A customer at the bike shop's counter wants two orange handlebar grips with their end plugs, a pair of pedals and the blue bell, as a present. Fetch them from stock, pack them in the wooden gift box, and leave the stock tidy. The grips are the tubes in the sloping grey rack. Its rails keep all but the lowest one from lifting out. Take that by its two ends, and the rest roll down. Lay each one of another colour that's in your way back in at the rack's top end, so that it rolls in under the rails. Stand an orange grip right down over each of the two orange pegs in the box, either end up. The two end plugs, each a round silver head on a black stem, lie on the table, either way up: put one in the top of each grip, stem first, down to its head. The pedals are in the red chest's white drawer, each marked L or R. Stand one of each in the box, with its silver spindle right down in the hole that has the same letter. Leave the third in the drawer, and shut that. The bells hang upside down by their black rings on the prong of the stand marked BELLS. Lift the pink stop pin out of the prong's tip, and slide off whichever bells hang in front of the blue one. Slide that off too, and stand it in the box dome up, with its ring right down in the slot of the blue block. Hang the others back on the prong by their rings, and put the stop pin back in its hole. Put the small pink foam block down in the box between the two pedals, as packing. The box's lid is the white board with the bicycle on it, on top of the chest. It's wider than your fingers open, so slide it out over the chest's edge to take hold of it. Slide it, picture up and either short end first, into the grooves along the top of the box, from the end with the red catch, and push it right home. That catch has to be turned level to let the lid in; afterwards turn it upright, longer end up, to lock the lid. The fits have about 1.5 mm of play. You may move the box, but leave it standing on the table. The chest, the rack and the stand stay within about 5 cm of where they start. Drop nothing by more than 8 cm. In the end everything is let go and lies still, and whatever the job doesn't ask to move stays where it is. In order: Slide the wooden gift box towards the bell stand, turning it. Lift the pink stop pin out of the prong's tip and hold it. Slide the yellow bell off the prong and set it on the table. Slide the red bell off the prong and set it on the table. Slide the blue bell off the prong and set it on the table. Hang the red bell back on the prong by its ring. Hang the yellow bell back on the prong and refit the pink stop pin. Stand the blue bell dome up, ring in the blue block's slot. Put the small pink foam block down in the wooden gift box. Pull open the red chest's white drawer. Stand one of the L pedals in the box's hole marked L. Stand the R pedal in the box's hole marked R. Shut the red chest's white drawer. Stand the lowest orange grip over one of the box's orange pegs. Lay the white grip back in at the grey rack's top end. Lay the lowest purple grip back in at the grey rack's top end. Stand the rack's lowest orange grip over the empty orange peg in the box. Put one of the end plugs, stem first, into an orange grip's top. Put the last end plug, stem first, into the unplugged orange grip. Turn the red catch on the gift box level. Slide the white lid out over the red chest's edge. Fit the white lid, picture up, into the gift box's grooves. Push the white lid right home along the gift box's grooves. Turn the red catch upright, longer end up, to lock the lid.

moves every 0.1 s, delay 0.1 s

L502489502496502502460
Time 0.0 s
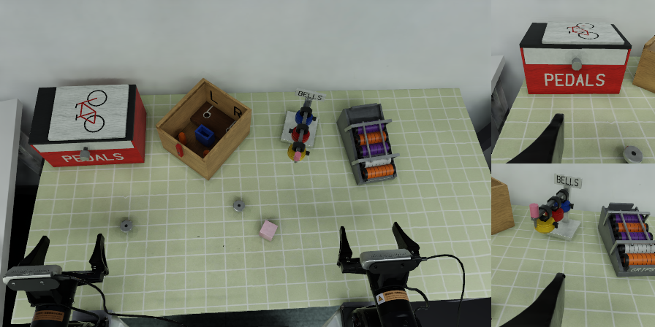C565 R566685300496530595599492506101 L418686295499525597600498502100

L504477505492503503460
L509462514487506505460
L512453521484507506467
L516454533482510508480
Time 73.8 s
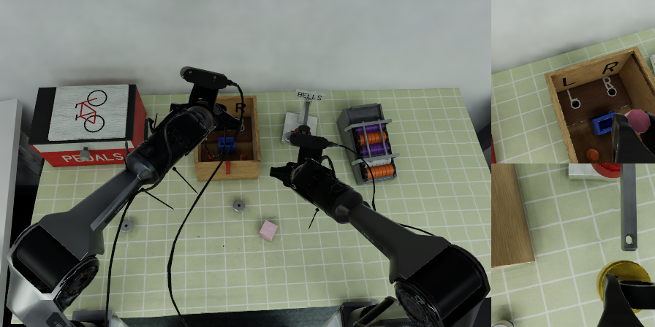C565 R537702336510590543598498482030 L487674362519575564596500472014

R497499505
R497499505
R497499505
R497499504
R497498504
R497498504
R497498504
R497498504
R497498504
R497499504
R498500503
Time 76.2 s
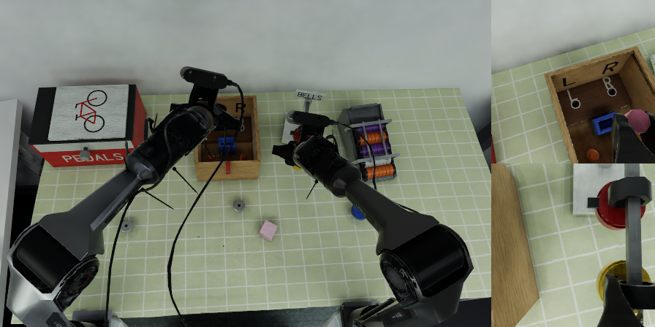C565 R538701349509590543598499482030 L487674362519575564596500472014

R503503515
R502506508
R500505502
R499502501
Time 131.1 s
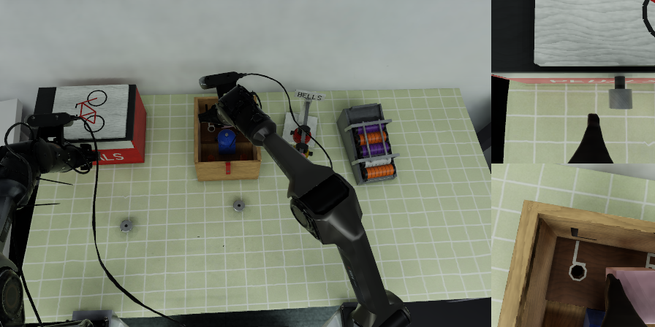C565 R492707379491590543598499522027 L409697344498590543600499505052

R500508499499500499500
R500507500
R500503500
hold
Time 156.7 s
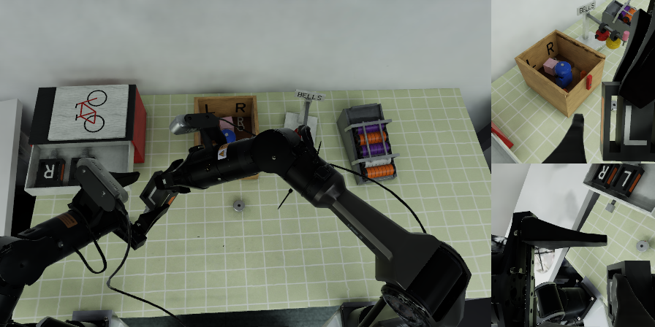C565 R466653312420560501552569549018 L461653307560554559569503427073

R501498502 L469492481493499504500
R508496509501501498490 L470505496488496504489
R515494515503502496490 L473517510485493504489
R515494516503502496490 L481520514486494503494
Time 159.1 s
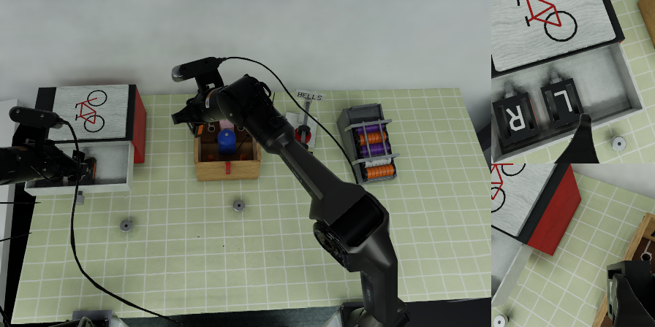C565 R476673362460581542586517549018 L418671331520587546597491476063

R517508533507509493490 L472528505489492504500
R517510533507508493490 L469530506488491504500
R516511535507508493490 L466533507487489505500
R513518529504507495490 L463535507487489505500
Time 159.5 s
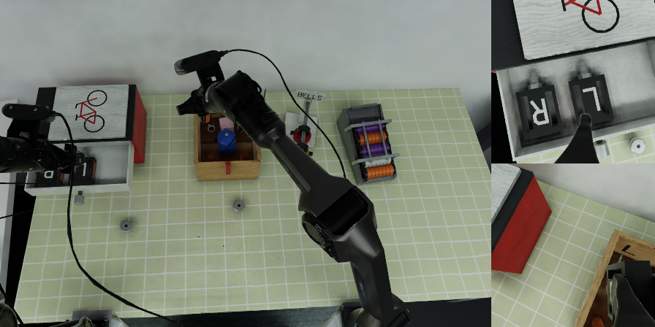C565 R479677371470581550590506544018 L410678335513591540599492486063

R510525522502505496490 L462536506487488506500
R507519515501504498490 L469530502489491504500
R504520513501503499490 L474527500490493504500
R503521512500503499490 L478524498491494503500
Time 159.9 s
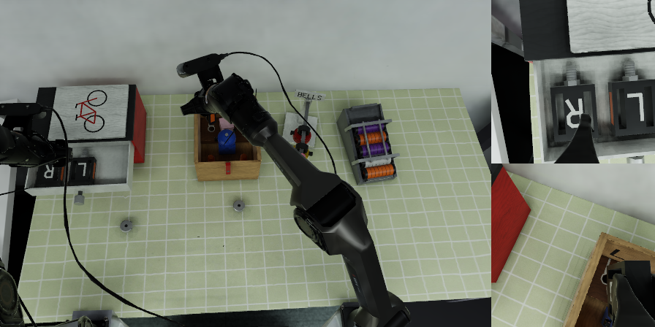C565 R481685376476583551591500542018 L400685339504594533600496499063

R503520512 L480521497492495503500
R504519511500502499490 L484519495492496502500
R504516510 L488516494493498502500
R504512510501502500490 L490514493494498501500
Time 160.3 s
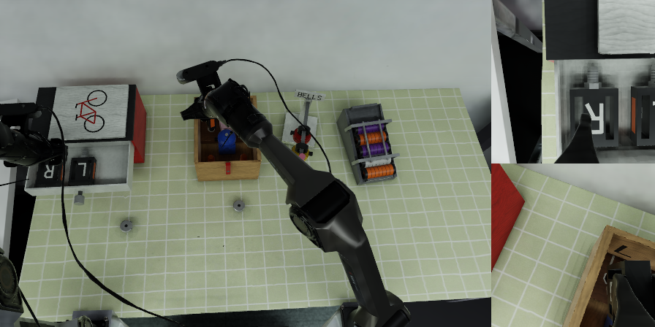C565 R481693376478584549591500541018 L396689340501596529600498504063

R504510510 L491513492494499501500
R505508510501503500490 L492513492494499501500
R505505510501503500490 L493512492494499501500
R505505509 L494511492495499501500
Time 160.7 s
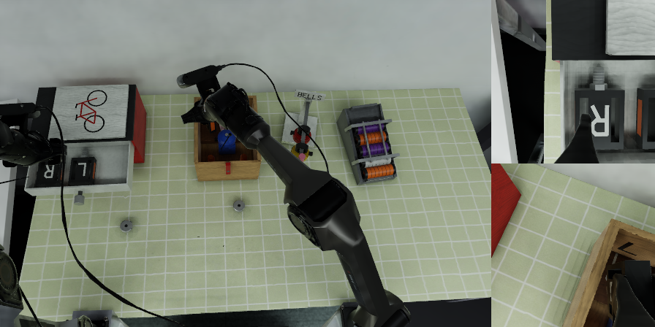C565 R481696376479585548591499542018 L395690341500596528600499505063

R505504509 L494510492495500501500
R505503509502502501490 L495510492495500501500
R505502509502502501490 L495511491495500501500
R505500509502502500490 L495511491495500500500
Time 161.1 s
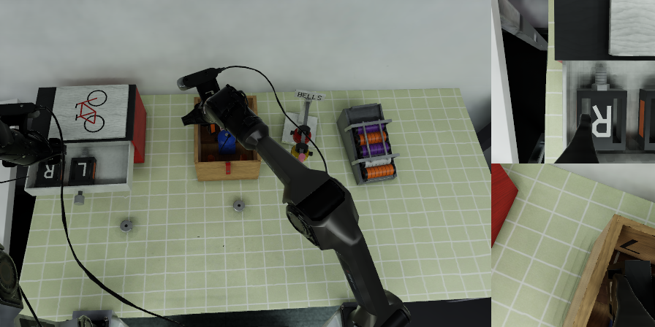C565 R481699376479586547591499541018 L394690341499596528600499506063

R505499509502502501490 L495511491495500500500
R504499509502502501490 L496511491494500500500
R504497509502502501490 L496511491494501501500
R504497509502503501490 L496511491494501500500
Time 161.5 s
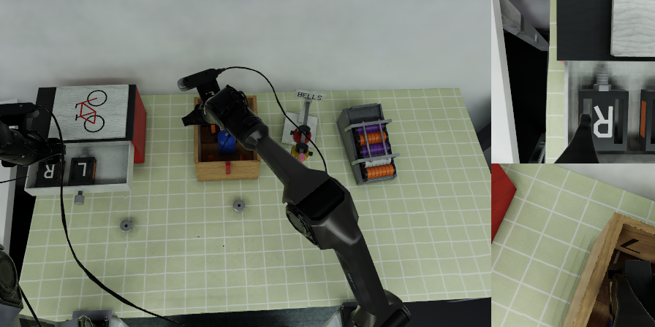C565 R481700377480586547591499541018 L394690341499596528600499506063

R504496509503503501490 L497511491494501500500
R504495509503502501490 L497510491494501500500
R504495508503502501490 L497511490494500500500
R504495508503502501490 L497511490494501500500
R504495508502502501490 L497511490494501500500
R504495508502502501490 L497511490494501500500
R504495508503502501490 L497511489494501500500
R504495508502502501490 L497511489494501500500
R504495508502502501490 L497510490495500500500
R505495508502502501490 L498510490495500500500
R505495508502502501490 L498510490494501500500
R505496508502502501490 L498510490495501500500
R504496508502502501490 L498510491495501500500
R504496508502502501490 L498509491495501500500
R504496508502502501490 L498509491495501500500
R504496508502502501490 L498509491495501500500
R505495508502502501490 L498509491495501500500
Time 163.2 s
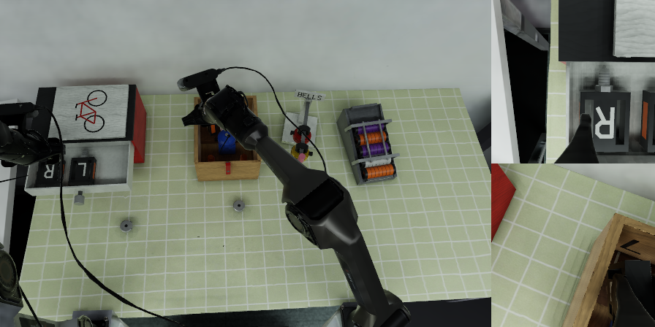C565 R481700377480586547591499541018 L393690341499596528600499506063

R504496507502502501490 L498509491495501500500
R503497505 L498508491495500500500
R501497504 L499506493497500500500
R501497503 L500504496
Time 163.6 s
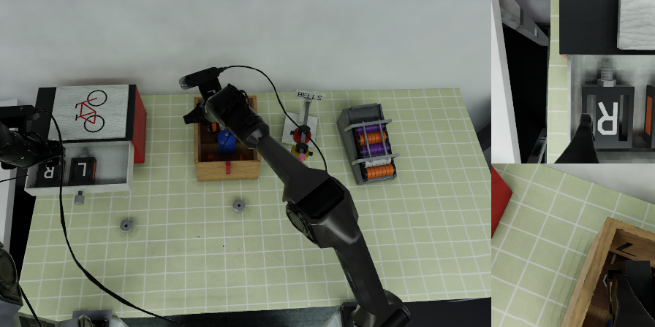C565 R481700378480586547592499540018 L393692339499597525600499506063

R501497503 L500502498
R501497503
R501497503
R501497503
R501498505
R501498507503501501490
R501498506
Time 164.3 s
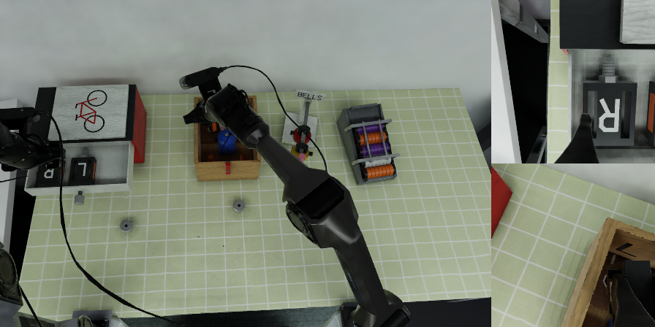C565 R481700378480586548592499540018 L393693339499597524600499506063

R501499505
R501500503
R502501502
R502501502
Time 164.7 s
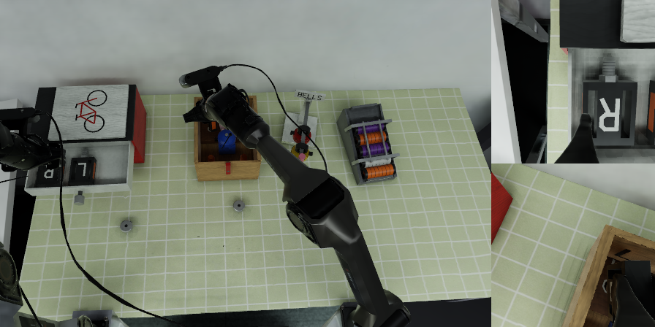C565 R481699379479585549592499540018 L393693338499597524600499506063

R502501502
R502501502
R502501502
R502501502
R502501502
R502501502
R502501502
R502501502
R502501502
R502501502
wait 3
R500501500
R500502500
R500502500
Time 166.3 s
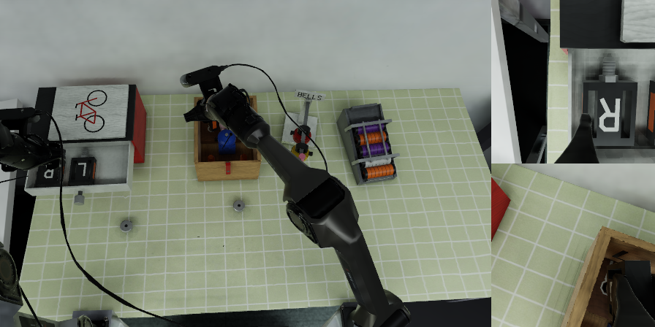C565 R482700380479584550592499540018 L393693339499597524600499506063

hold
R500502500
R500503500
R500504500
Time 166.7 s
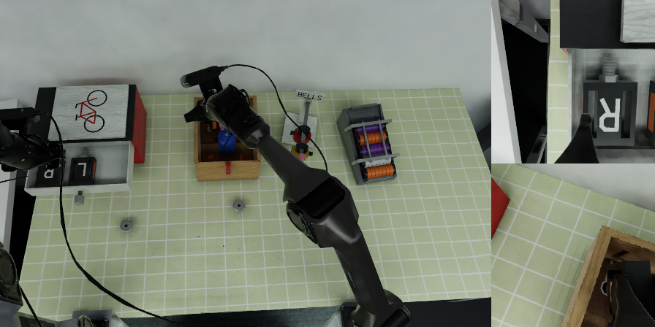C565 R482700380480584550592499539018 L393693339499597524600499506063

R500505500
R500506501
R500507501
R500509501
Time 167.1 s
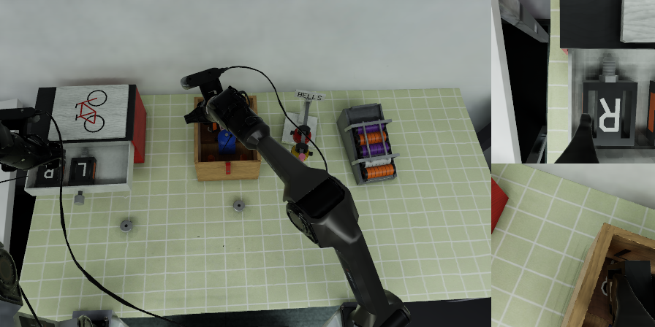C565 R482702380479584550592499539018 L393693339499597524600499506063

R500510500
R500509500
R500508500
R500508500
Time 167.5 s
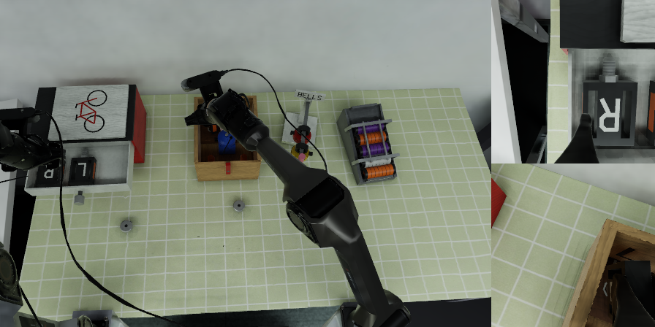C565 R482704380479584550592499539018 L393693339499597524600499506063

R500506500
R500504500
R500502500
hold
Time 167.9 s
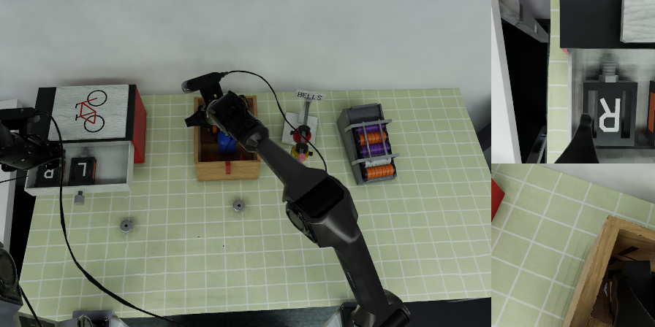C565 R482705380479584550592499539018 L393693339499597524600499506063

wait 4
R500501500500500500514 L500505501
R500501500500500500506 L499509503
L499513504
L499515504
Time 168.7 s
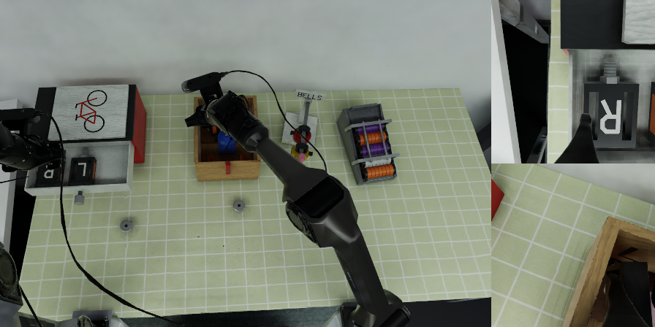C565 R482705380479584550592499539025 L393694339499597525600500506063

L498515503
L496513503
R500492499 L494509502
R501483499 L494507502
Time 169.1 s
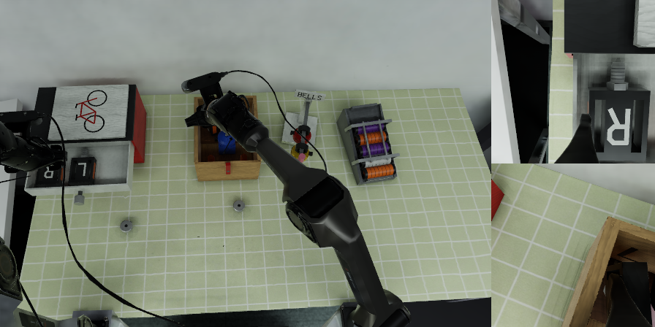C565 R482705380479584550592499539024 L392697340499597525600500506063

R501469498 L497505501
R501458497 L499504501
R500464496 L499504501
R496464490501499502524 L499506502
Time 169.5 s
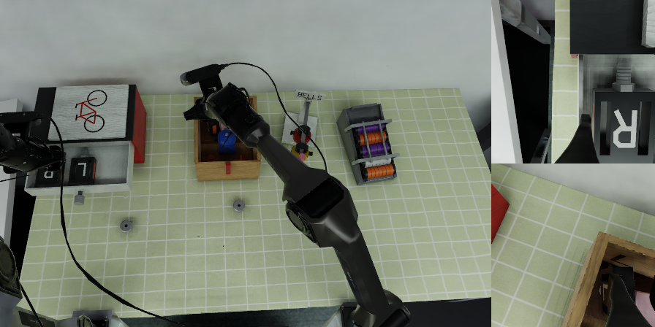C565 R482699380480584551592499539024 L391698340498597524600500506063

R491464484503499504524 L499508502
R488461482504499505514 L499509503
R485457479505499506500 L500510503
R483455477507499506500 L500511503
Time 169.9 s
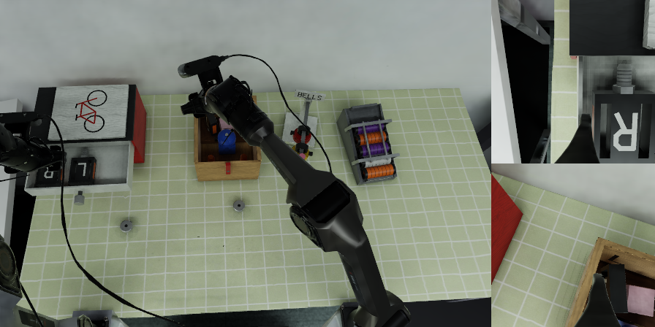C565 R480687378477582553592501538048 L391699340499597525600500506063

R485457478507499506500 L500512502
R486457477507499507500 L501512502
R488457476507498507500 L501512502
R489458476506498507500 L501512502
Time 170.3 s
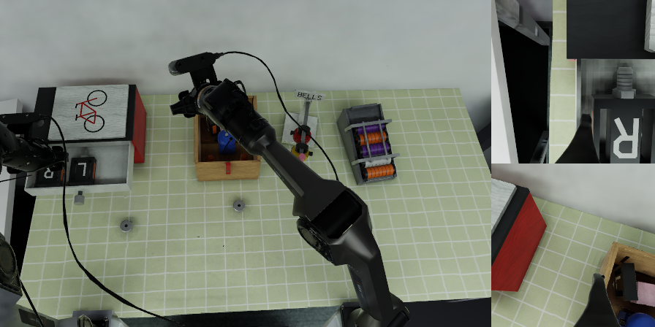C565 R476675371472577558592504539048 L391700341499597525600500506063

R490458475507498507500 L500511502
R490457473507498508500 L500509501
R491460474506498507500 L500507500
R491460474506498508500 L499507500498499500465
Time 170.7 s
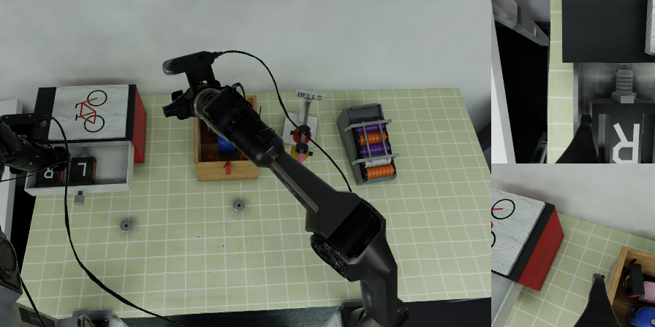C565 R474663364466570562591508541048 L392701341499597525600500505062

R492459473506498509500 L499506500498499500465
R493470479505498507500 L500505500498499500476
R490484493504499505500 L500506500499500500476
R487498505503499503500 L500505500499500500476
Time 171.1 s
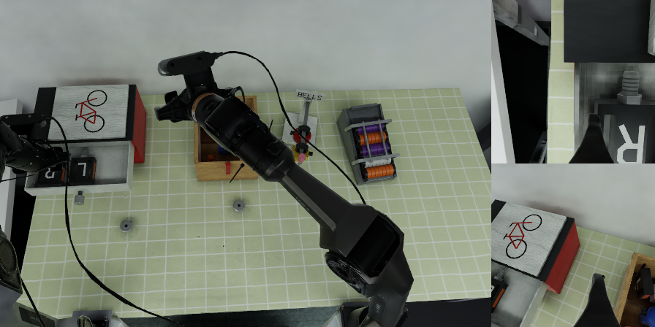C565 R472653357459564565590514542048 L392702341499597525600500506052

R488504508 L500505500
R489506508 L500506500
R493502505 L500506500
R495497502 L500505500
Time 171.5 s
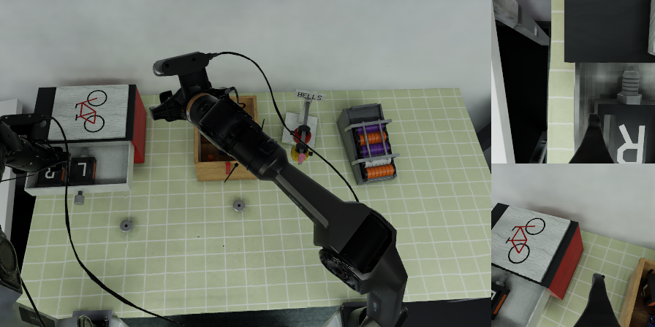C565 R469655359459563566589514543048 L392702341499597525600500506052

R496494500 L501497497
R497494500 L502488494
R497495500 L505475492499499499490
R497496500 L507462492500498498490
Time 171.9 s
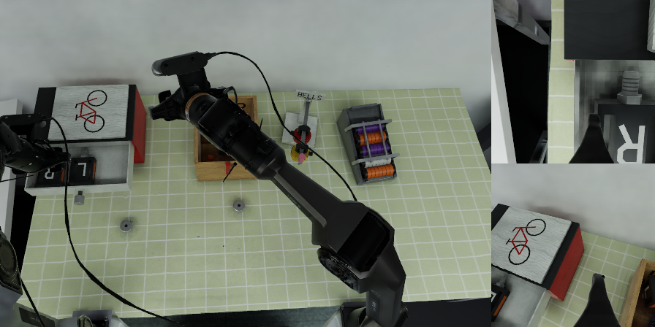C565 R468655359458563566589514543048 L392701340499597524600500506052

R497496500 L506468495
R497495500 L515470502504494493490
R497495499 L525472507507490488490
R498496499 L523479507506491489490
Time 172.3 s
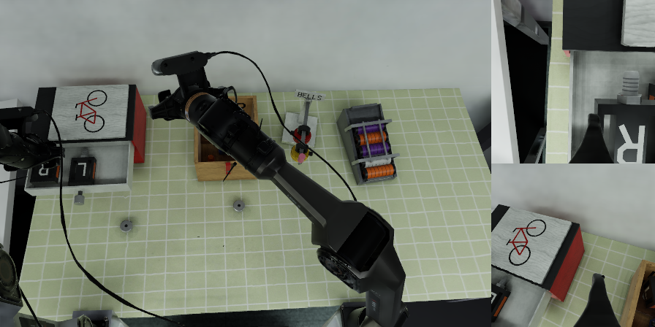C565 R468655359458563566589514543048 L394691339500596526599497510052

R498498499 L528479509506490486490
R498498499 L533479510506489484490
R498498499 L539479512505488480490
R498498499 L542479513505487478490
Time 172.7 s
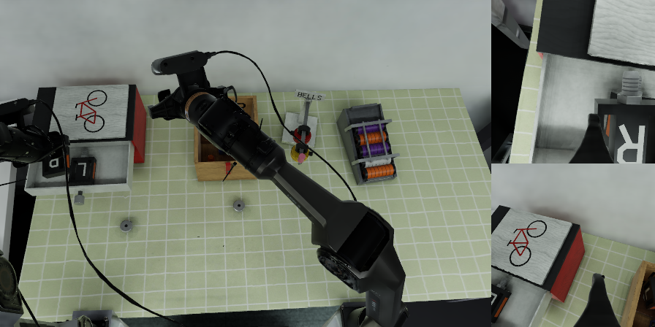C565 R468655360458562566589514543048 L401686342509594534596483521052

R498498499 L541481513503487477490
R498498499 L541483513502487477490
R499498499 L540485513500487477490
R499498499 L540487512499488477490
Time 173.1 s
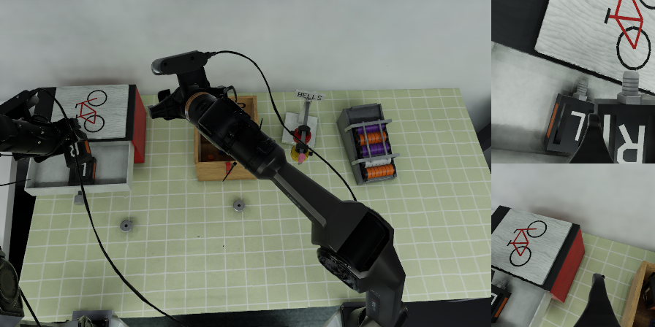C565 R468654360458562566589514543048 L410682346522589539587464533052

R499498500 L539489512498488476490
R499498500 L539491512496488476490
R499498500 L538492513495488476490
L537492513494488476490
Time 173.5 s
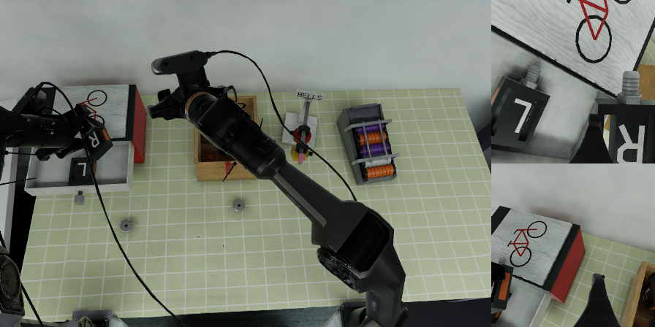C565 R468654360458562566589514543048 L422679350537582543569445547052

L535492513494489477490
L534491513493489477490
L533491513493489477490
L533492513492489477490
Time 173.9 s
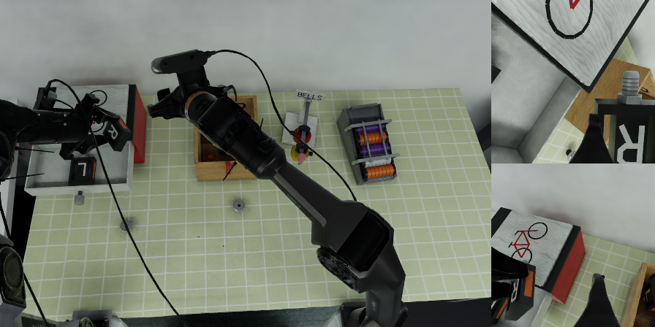C565 R468654360458562566589515543048 L432678353550575543548435559052

L532492513491489477490
L531492513491489478490
L529491513491489478490
L529491513490489478490
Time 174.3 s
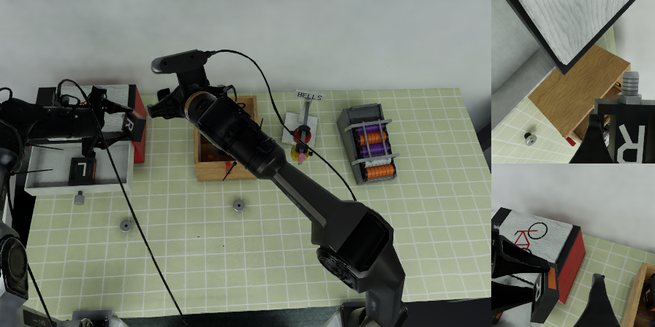C565 R468654360458562566589515543048 L439678356559568543527433569052

L528491512489489478490
L527491512489490478490
L526490512489490478490
L526490513489490478490
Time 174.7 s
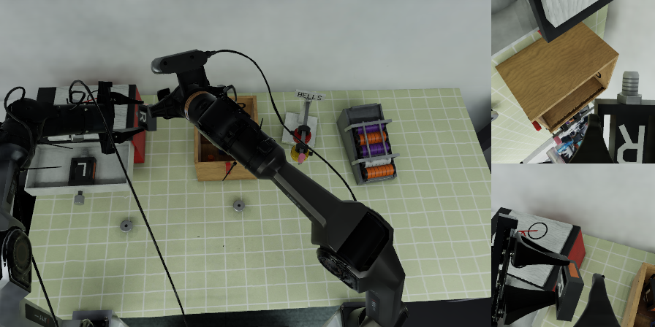C565 R468654360458562566589515543048 L447676360568558544500439579052

L525489512488491478490
L524489511489492480490
L518490509492494485490
L516489507493495486490
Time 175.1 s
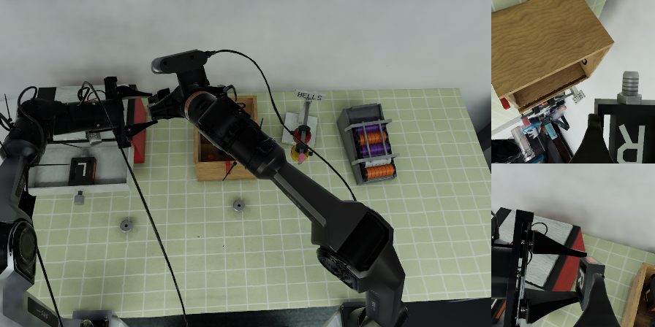C565 R468654360458562566589515543048 L453675363573550546480451585052

L515489507494496487490
L514490507494496488490
L512491505496497491490
L511491504496498491490
